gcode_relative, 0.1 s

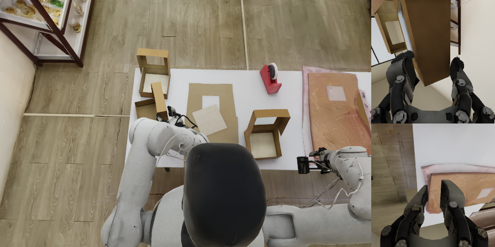R 262 -502 220, 24 2 -97, 97 8 25, 19. L 479 168 198, 72 62 -32, -62 78 13, 54. Camera 56 58 1252, 33 0 -94, 0 -100 0

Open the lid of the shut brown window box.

T1 G91 G1 X0.0 Y0.0 Z0.0 A0.0 B0.0 C0.0 S19.7
T2 G91 G1 X-1.0 Y-0.7 Z-2.4 A0.8 B0.6 C0.3 S50.0
